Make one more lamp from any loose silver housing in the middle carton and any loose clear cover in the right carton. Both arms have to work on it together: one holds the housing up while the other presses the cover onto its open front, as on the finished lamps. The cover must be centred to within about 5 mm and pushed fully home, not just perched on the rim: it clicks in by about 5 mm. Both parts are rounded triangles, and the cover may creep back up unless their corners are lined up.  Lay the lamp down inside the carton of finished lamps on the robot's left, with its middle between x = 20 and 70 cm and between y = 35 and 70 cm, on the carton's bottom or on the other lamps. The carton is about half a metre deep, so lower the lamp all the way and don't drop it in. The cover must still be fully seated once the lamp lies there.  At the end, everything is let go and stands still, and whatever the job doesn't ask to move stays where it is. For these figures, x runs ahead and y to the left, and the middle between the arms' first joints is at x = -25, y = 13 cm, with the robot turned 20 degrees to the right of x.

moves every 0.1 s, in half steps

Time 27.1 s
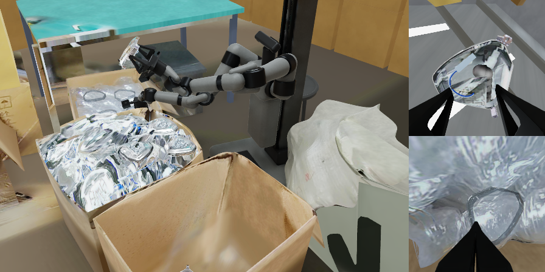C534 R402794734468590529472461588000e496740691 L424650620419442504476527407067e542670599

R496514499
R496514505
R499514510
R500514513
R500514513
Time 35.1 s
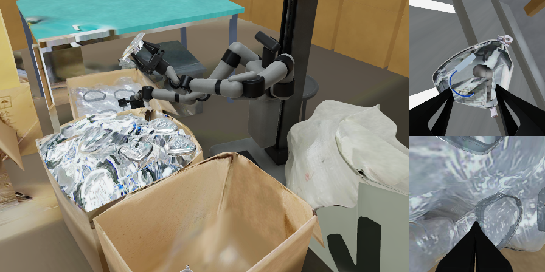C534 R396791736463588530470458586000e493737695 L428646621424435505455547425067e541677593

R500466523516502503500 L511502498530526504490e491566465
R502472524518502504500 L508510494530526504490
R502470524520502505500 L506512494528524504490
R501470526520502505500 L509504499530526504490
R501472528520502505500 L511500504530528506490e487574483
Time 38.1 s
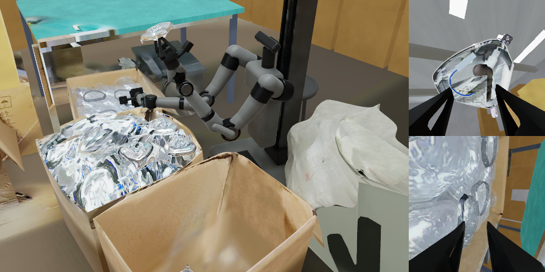C534 R393773749449544574484411542036e497745695 L449635624461408502471515595067e523744622

R493500508494500500500 L509496499517536506490e493510544
R493504508 L509498499514536507490e495510545
R495508509 L510498495516536508490
R495510507 L510498495517536506490
R496510501496500499463 L506500496509520503490
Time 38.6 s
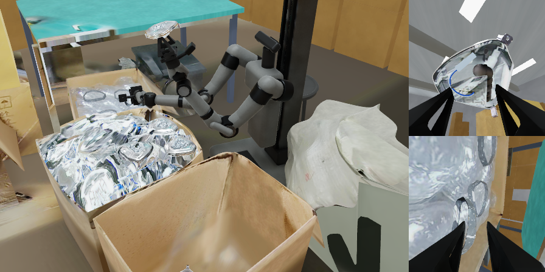C534 R392773753450545574484411543029e496743697 L452634624466406502500502600067e522745629

R498506495496500499463 L501502498504506501490
R499504491496500499478
R501506492496500499487
R499506491496500501487
R501506492496500501487
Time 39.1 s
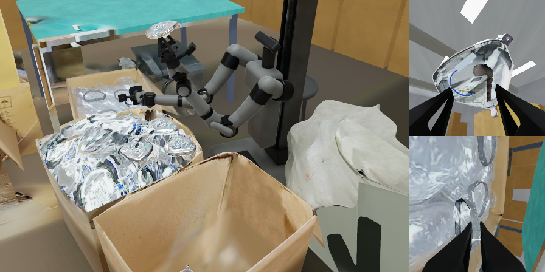C534 R391773753450545574484411543013e496743697 L452634624467406501501501600067e522745629

R500482481
R502458471
R501444466
R500454470
R504470478
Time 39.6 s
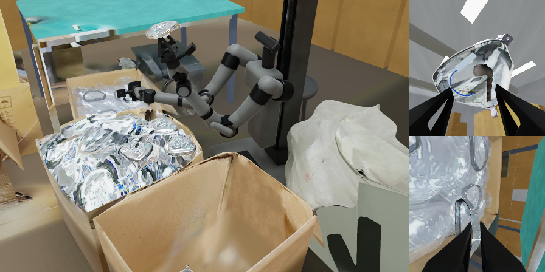C534 R392763747449545573484412544013e497743694 L452634624467406501502501600067e522745630

R503484486
R503484486
R502484488
R500480487
R502486488
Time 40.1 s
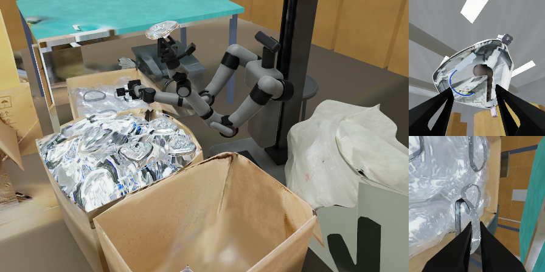C534 R392760745450546573484412544013e497742692 L452634624467406501502501600067e522745630

R501482490
R500486489
R501490490
R500486489
R500484489e501504504
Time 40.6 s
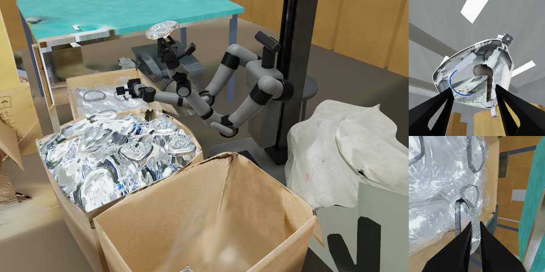C534 R392758743450546573484412544013e497742691 L452634624467406501502501600067e522745630

R500488494e501506509
R500494500
R504502508
R503504503
R502504501
R502504501
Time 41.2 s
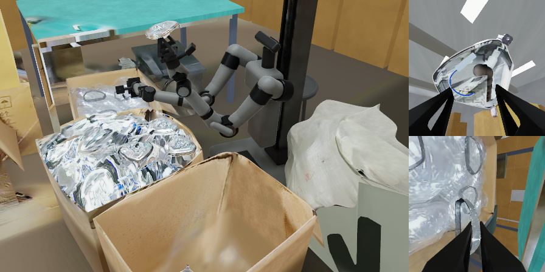C534 R392756742449545573484411544013e497742692 L452634624467406501502501600067e522746630

hold
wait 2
R490474499 L501504503504510501490
R480444495 L502506505507520505490
R462400487501496503490 L503510510509530505490
R450370480500492506490 L505512510513536507490
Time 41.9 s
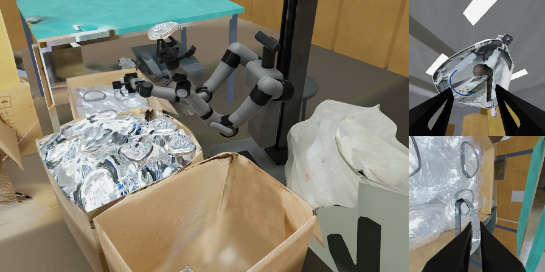C534 R388746741449547572483412545013e493736693 L453635626471404501519496598067e523746631

R438374472496484511490 L504514512513538507490
R431386467492476516490 L502514511513538507490
R430400458490468518490e484460516 L503514510513540507490
R435404456490464518490 L505514510510540508490
R442400448491462520490 L505514510510538508490
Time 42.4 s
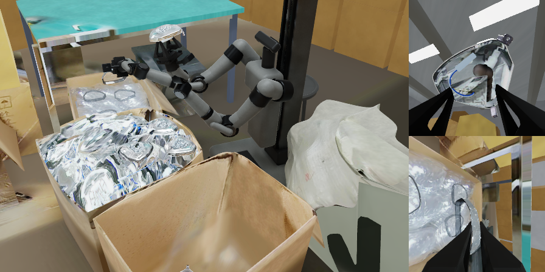C534 R371721731427545552482414548013e488723695 L454638629478402501553489584067e524749636

R449394441492464523490 L502514511509538505490
R457390436495464521490 L502514513508540507490
R461388435495464521490 L502512513508542507490
R473386431495462521490 L502512513506542506490e508508496
R481386428496462522490 L503514516504540506490e507508492
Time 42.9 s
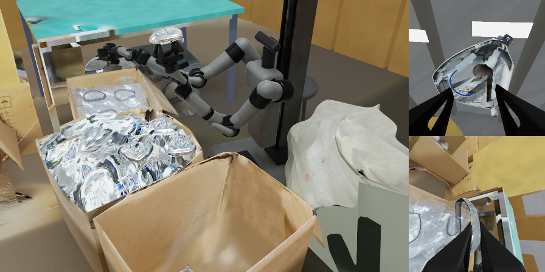C534 R361697713408533522481414547013e487717696 L456641631486401499581488558067e525751638

R491388423497462520490 L503514516502540505490
R496392420497462520490 L504514518504542508490
R507388420499462521490 L504514514504540508490
R516390419501462522490 L503514516502540507490
R527394418501462522490 L505512517502542507490
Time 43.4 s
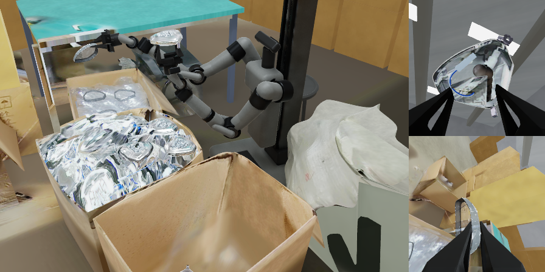C534 R362672693402517488479412542013e486712696 L457644635493400499597493524067e527753638

R531396418500462519490 L505514517502542507490
R540400417502462520490 L505514515501542509490
R549400416502462520490 L503514516499542508490
R558408419502462520490 L502512511498532506490
R564412416502462520490 L502510507499522504490
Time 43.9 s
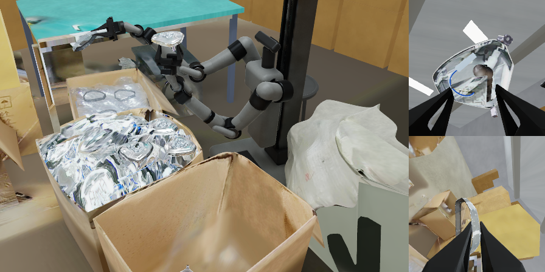C534 R373650672410503456480408534013e486708695 L458647639500400499599500490067e528754638

R573416420502462520490 L499506502499510502490
R580418418502462518490 L497504501
R587422423502462518490
R593426423502460520490
R599432429502460520490
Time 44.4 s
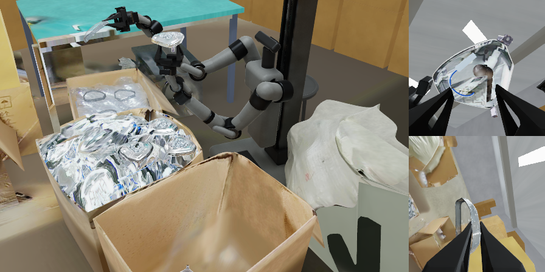C534 R393633653431492428483405526013e487706693 L458647639500400499599501487067e528754638

R604438435502460518490
R611442439503460516490
R614444443501460515490
R619448451501460515490
R622452456501460515490
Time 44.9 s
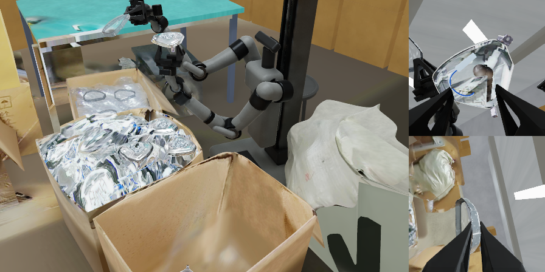C534 R420622639461488409486403519013e488705689 L458647639500400500599500487067e528754638

R625456464499460515490
R629458465499460515490
R629462476499460515490
R632468481498460512490
R612472491497466509490
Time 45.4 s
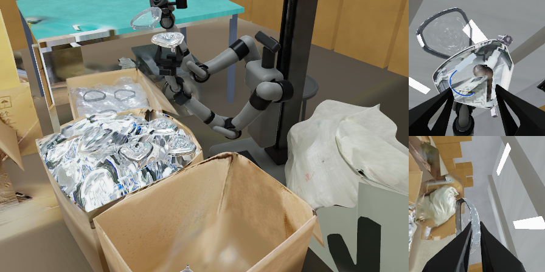C534 R451613634496485401491402516013e490704684 L458647639500400500599500487067e528754638

R593478490498470506490e497502508
R557486495499480502490e489502524
R540490501499490504490
R516492503
R508496501
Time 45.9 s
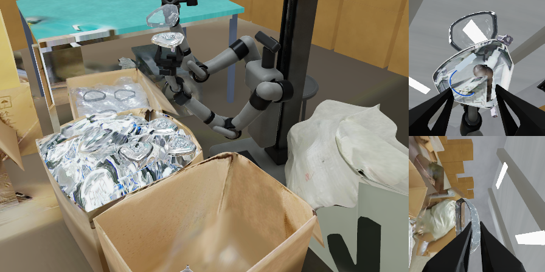C534 R462611633509485402491402515013e489705686 L458647639500400500599500487067e528754638

R504498499
R503498499
R504498499
R504498499
R503498499
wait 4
R508514520501508504490
R514528539499518508490
R512538549499524510490
R504546548499524508490e488562557
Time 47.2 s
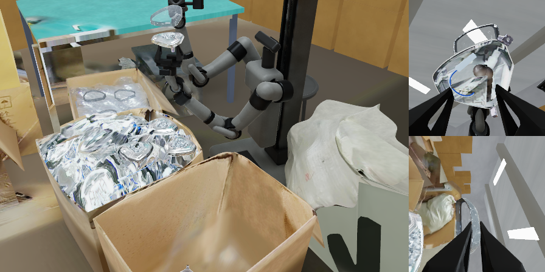C534 R467615640500482402499402518013e489713688 L458647639500400500599500487067e528754638

R502552541499520508490e491566562
R501556540497520509490
R498562525494512506490
R496566511491506507490
R492550504494504506490e514554515
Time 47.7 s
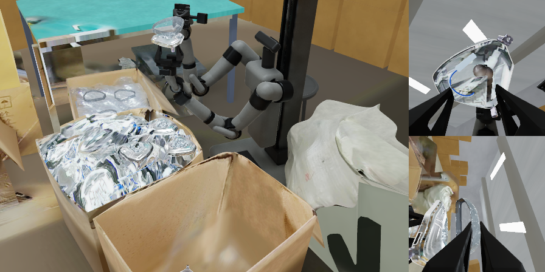C534 R468628646492477403508403523013e490729696 L458647639500400500599500487067e528754638

R492530504e510534514
R499518502499502504490
R504520501496500505490
R497522501
R497522501497502503490
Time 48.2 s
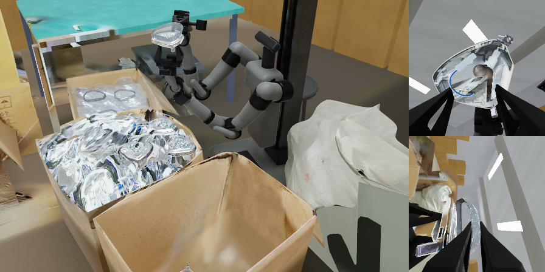C534 R468634647493474404510404525013e492735697 L458647639500400500599500487067e528754638

R501508503497502503514
R501498503
R499492504500502500509
R499490504
R499490504500502500506
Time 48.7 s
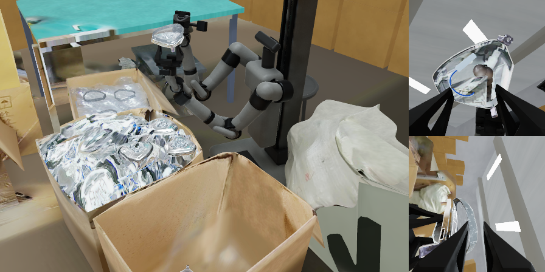C534 R469633647493473404512404527025e492736697 L458647639500400500599500487067e528754638

R499490504500502500506
R497498516
R497502527
R498508529
R503510529
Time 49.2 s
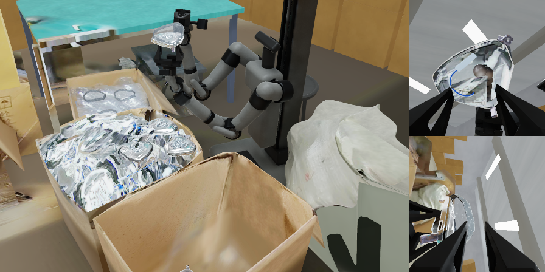C534 R469632652493471404512405528029e492736698 L458647639500400500599500487067e528754638

R500512530
R499512527
R498510516
R497506514
R497504514e496500524
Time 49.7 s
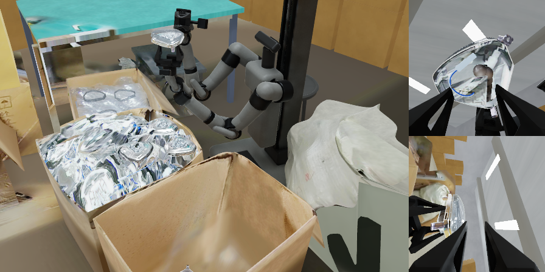C534 R469634657493472404512405528029e492737699 L458647639500400500599500487067e528754638

R498502516e494500528
R498500516
R498498516
R499498515
R499500508
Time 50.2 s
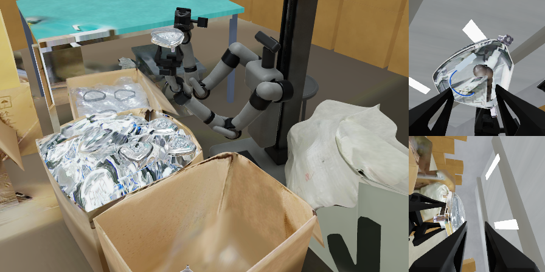C534 R469634660493471405511405528029e491737703 L458647639500400500599500487067e528754638

hold
hold
hold
R480498497517496495471
R462494495529492491471
